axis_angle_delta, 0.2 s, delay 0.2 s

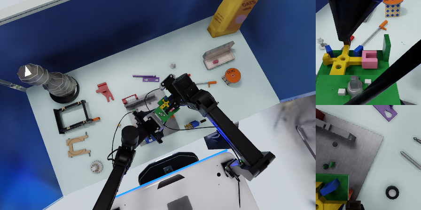R 405 -153 166, 31 24 -92, 37 -92 -12, 14. L 351 -67 158, 35 -84 -41, -94 -33 -11, 68. Camera 284 -35 968, 14 -6 -99, -37 -93 0

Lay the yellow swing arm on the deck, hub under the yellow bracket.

right position: 0.0 0.1 -0.3; rotation: -0.42 -0.46 0.78 0.1; gripper: 0.0
left position: 0.0 0.0 0.1; rotation: -0.44 0.50 0.75 0.1; gripper: 2.7
